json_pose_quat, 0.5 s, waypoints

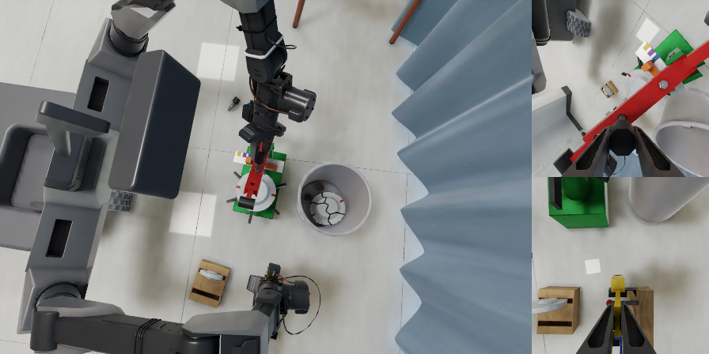R 400 -265 196, 0 1 -100, 99 -12 0, 6. L 324 75 395, -5 -67 -74, 68 52 -52, 26. Camera 365 -89 1080, -2 16 -99, 99 15 0
{"right": {"position": [0.400, -0.265, 0.196], "rotation": [0.003, -0.747, -0.665, -0.004], "gripper": 0.006}, "left": {"position": [0.324, 0.075, 0.395], "rotation": [0.107, 0.348, 0.866, -0.342], "gripper": 0.026}}

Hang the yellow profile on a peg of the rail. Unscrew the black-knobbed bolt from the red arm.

{"right": {"position": [0.407, -0.267, 0.192], "rotation": [0.004, -0.747, -0.665, -0.006], "gripper": 0.000}, "left": {"rotation": [0.107, 0.347, 0.867, -0.342], "gripper": 0.000}}
